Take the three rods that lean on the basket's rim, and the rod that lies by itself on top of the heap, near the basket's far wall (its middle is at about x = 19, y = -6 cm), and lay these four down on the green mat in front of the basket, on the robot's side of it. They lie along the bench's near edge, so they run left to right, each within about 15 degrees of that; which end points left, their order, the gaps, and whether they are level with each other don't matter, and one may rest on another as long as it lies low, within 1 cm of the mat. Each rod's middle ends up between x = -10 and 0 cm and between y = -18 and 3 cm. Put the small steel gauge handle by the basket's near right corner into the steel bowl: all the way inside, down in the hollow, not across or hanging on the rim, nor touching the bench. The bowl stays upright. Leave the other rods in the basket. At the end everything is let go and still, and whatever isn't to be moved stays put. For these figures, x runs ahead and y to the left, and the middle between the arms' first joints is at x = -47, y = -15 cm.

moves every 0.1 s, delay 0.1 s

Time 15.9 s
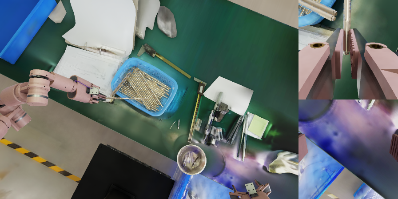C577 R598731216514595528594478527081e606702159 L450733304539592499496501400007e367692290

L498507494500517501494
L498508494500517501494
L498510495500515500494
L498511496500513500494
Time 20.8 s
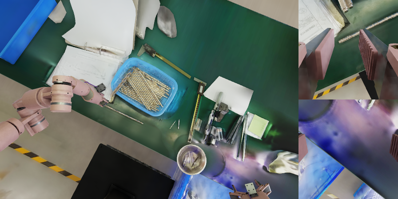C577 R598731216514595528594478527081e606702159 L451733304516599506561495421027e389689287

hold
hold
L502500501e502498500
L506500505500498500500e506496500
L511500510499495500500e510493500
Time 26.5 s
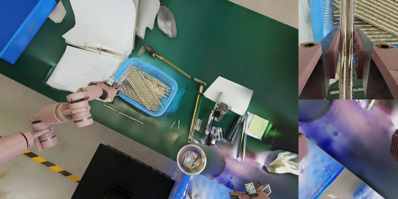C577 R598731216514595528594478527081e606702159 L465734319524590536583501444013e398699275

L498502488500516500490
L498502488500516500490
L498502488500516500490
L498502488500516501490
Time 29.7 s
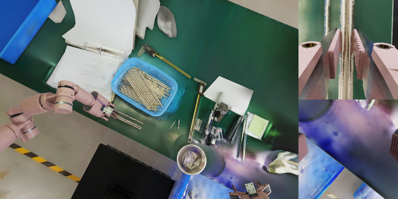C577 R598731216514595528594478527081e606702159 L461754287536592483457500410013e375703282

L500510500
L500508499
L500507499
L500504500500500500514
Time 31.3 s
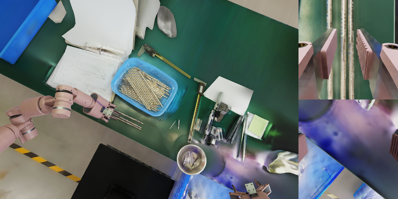C577 R598731216514595528594478527081e606702159 L462752287538592487455506411021e375703281

L502488502509503498500
L502487502509503498500
L501487502508503499500
L501488502508503499500
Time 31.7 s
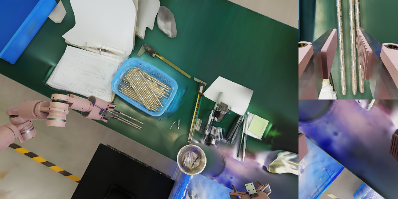C577 R598731216514595528594478527081e606702159 L463746288539592499451521415021e375703282

L502487502509503498500
L501487502509504498500
L501488502509504498500
L502488502509503498500
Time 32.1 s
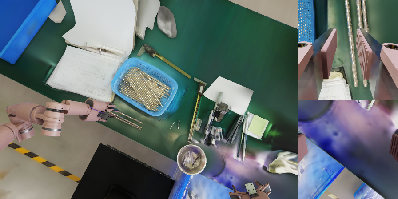C577 R598731216514595528594478527081e606702159 L463741290542590510448533421021e375702283

L502488501508503499500
L501487501508503499500
L501486502509503498500
L501493501505502499500
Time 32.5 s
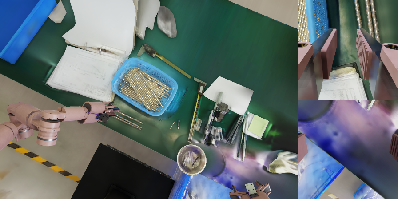C577 R598731216514595528594478527081e606702159 L464735291544587519445544429021e376701284

hold
hold
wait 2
L502500501e500500500
L506500506e503499500
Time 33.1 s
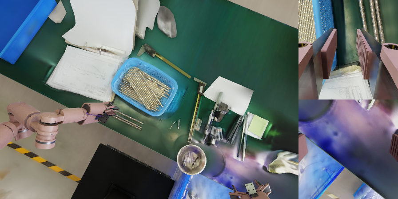C577 R598731216514595528594478527081e606702159 L464734291545587522445546431021e376700284

L511501513501499500500e506498500
L516501518502499499500e509497500
L520501523e511496500
L523501528502499500500e515494500
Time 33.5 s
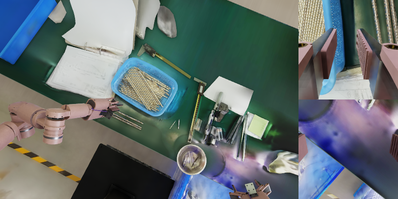C577 R598731216514595528594478527081e606702159 L469735298545586523445547431021e379699284

L526501531e518492500
L527502533502499500500e519492500
L526503535e519491499
L525504535500499499500e519490498
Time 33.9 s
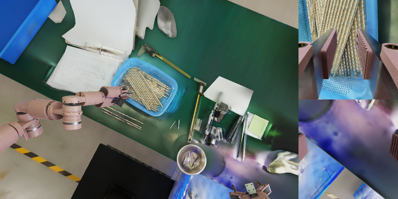C577 R598731216514595528594478527081e606702159 L479736312544586526446549432021e386696284

L523505535e520490498
L521506532e521489497
L520508528e521488497
L518510525e520487496
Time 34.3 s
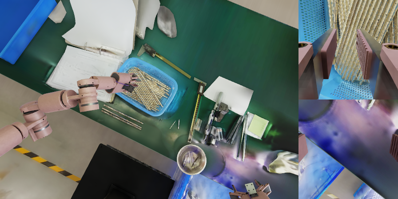C577 R598731216514595528594478527081e606702159 L489739326545585527447549432021e395692283

L515511521498500500500e519488496
L512511515e518488495
L511511511498500500500e516489496
L509513508498501500500e514489496
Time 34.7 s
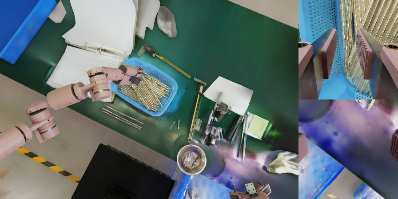C577 R598731216514595528594478527081e606702159 L494744334545586525446548431021e402687282

L507511505e512491496
L505509502499501500500e510493496
L504507500e508493497
L503504500499501500500e505495499
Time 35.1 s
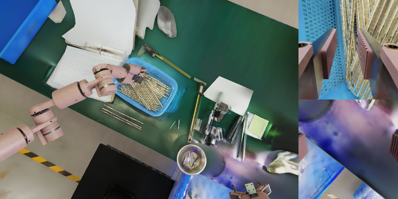C577 R598731216514595528594478527081e606702159 L497749336545586522445546430021e406684280

Le503496500
hold
hold
hold
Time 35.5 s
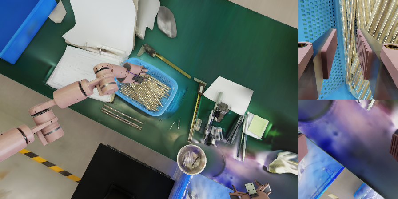C577 R598731216514595528594478527081e606702159 L497750336545587522445546431021e408683280

hold
L500502501499499501490
L501504501499498501490
L502504501499498501494
L501506501
L502504502499499500500
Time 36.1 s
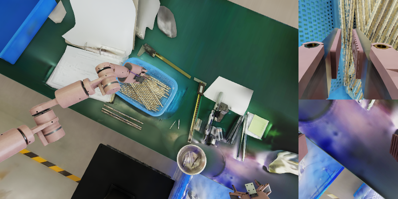C577 R598731216514595528594478527081e606702159 L498752337543588521446544429011e410680280

L501505501
L502504501
L503505501
L503505501
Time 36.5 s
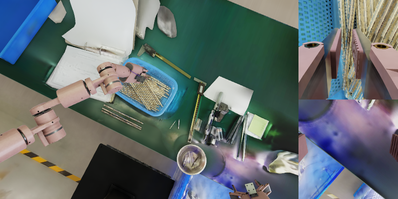C577 R598731216514595528594478527081e606702159 L499754338543588521446544428011e411678279

L503505501
L502504500
L500504499
L500504499
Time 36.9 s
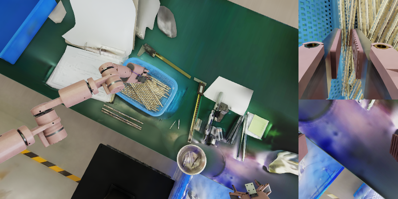C577 R598731216514595528594478527081e606702159 L500755338544588521446544428011e414675279

L499504499
L499503498
L499504498
L499503498
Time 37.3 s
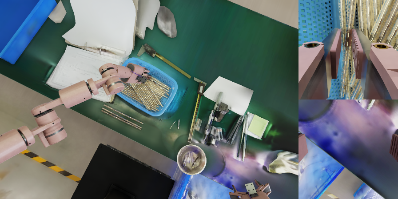C577 R598731216514595528594478527081e606702159 L500756338544587522446545429011e413676278

L500502499
L500501499500499501489
L499501499500499501489
L500500500500500500495
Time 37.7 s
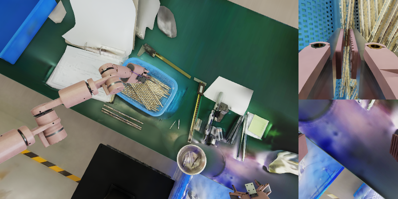C577 R598731216514595528594478527081e606702159 L500756338544587522447545428006e413676278

L500500500500500500495
L499504498500499501495
L500501498
hold
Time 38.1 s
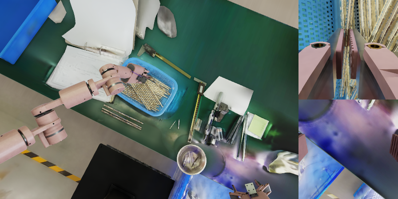C577 R598731216514595528594478527081e606702159 L500756338544587522447545428006e413676278

hold
hold
hold
L500501500499500500514
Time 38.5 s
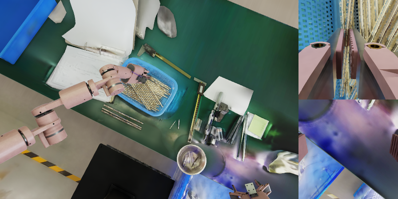C577 R598731216514595528594478527081e606702159 L500756338544587523447545428006e413677278

L500501501
L500500502
L500499501500500500494
L500499501500500500495e499500501
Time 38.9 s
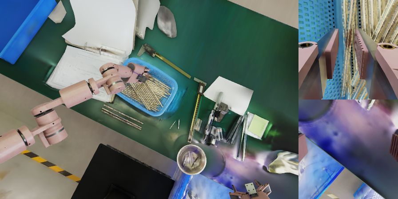C577 R598731216514595528594478527081e606702159 L500756339544587522447545428016e414674278

hold
hold
hold
hold
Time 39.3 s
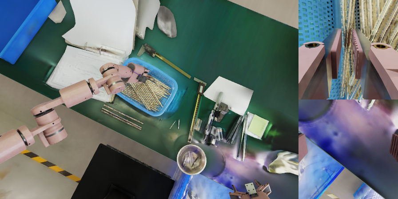C577 R598731216514595528594478527081e606702159 L500756338544587522447544428011e415673278

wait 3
L502497500
L503494501
L503495500
L503497499e501499500
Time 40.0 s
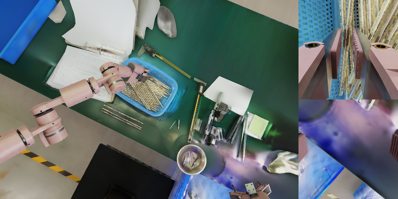C577 R598731216514595528594478527081e606702159 L500755338543588521447543427011e416671278

L502499499
hold
L502500499
L503500499
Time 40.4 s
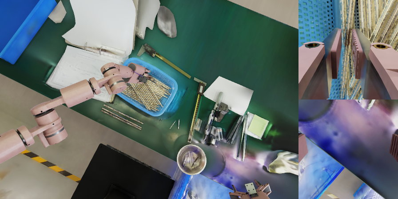C577 R598731216514595528594478527081e606702159 L501755338543588521447544427011e416670278

L502499499
L502498499
L502500500
L501502500
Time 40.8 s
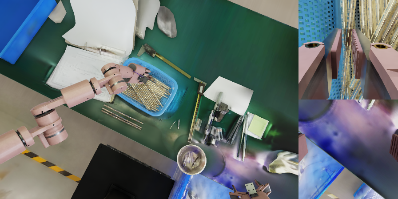C577 R598731216514595528594478527081e606702159 L501755338543588521447543427011e417669278

hold
L500501500
L500501500
L500502500
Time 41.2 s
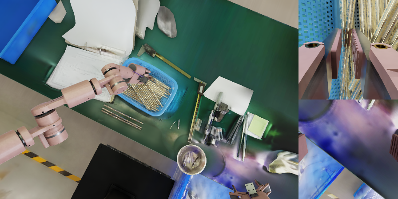C577 R598731216514595528594478527081e606702159 L501756338543588521447544427011e418668277

hold
Le496503503
Le496503503
Le496503503
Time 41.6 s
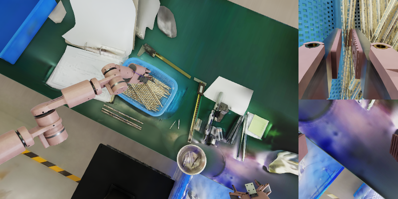C577 R598731216514595528594478527081e606702159 L502756338543588522447544427011e418668277

L500500499
L499500499
L499501499
L499501498e489518505
Le489516505
L497503501
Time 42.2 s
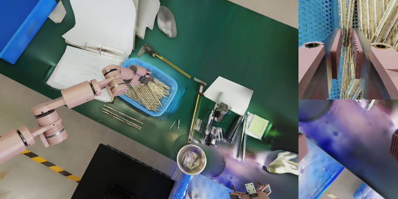C577 R598731216514595528594478527081e606702159 L503756336544587521447544427011e416671278

hold
hold
hold
L500500500500500500489
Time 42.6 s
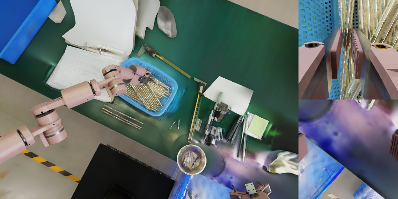C577 R598731216514595528594478527081e606702159 L502756337544587522447544428011e416672278

L500500500500500500489
L500500500500500500494
L500500500500500500494
L500500500500500500494
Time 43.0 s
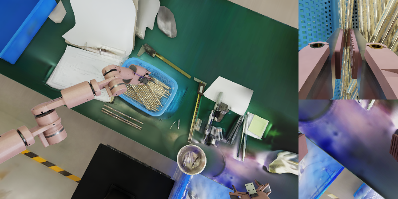C577 R598731216514595528594478527081e606702159 L502756337544587522447544428007e415672278

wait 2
L498495499
L496490499
L496489499
L497489499
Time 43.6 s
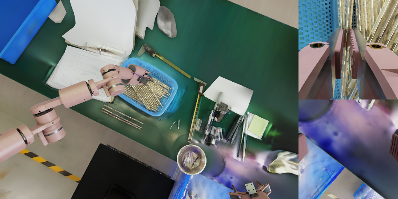C577 R598731216514595528594478527081e606702159 L501754336543588521447544427007e413675280

L498489498
L498488498
L499488499
L499488499
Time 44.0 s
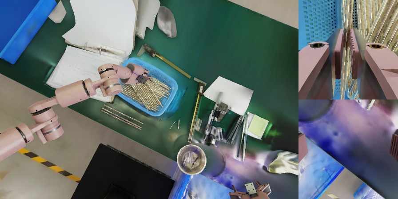C577 R598731216514595528594478527081e606702159 L500749335543588521447544427007e410677281

L499487498
L499487498
L499487498
L499488499
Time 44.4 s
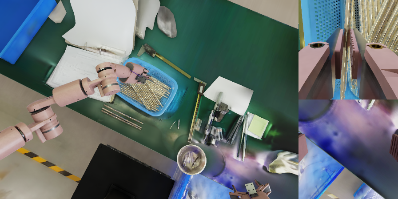C577 R598731216514595528594478527081e606702159 L500743334543588521447544427007e409677282

L500488499
L499487498
L499487498
L499487498
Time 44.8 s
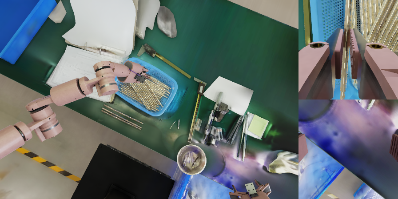C577 R598731216514595528594478527081e606702159 L499739333543588521447544428007e408677283

L500492499
L501498500
hold
hold
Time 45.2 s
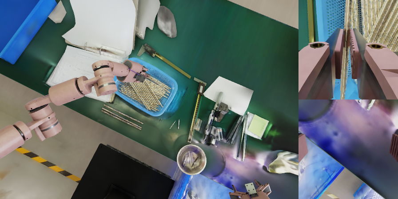C577 R598731216514595528594478527081e606702159 L499736333543588521447544428007e408676283

L499499499e499500501
L498496495498499499494e495501503
L495494488495496499494e491502506
L491494481494495499494e487504508
L487496474492495500494e482505510
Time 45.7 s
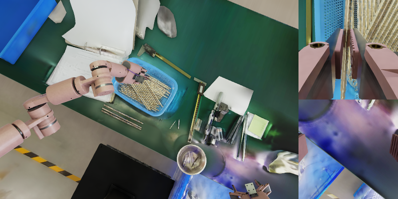C577 R598731216514595528594478527081e606702159 L498734329544588519451541423007e405677285

L481499466490495501494e480505511
L475501459490496503494e478505511
L467506454490497506494e477505511
L461509451490497507494e476504511
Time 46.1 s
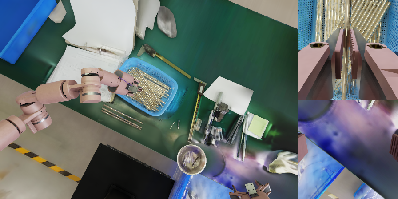C577 R598731216514595528594478527081e606702159 L489733313540591508456527414007e397679289

L456512449491498509494e476504510
L452513452492499511494e479502508
L453512457493499510494e481502507
L458510465494499509494e483502505
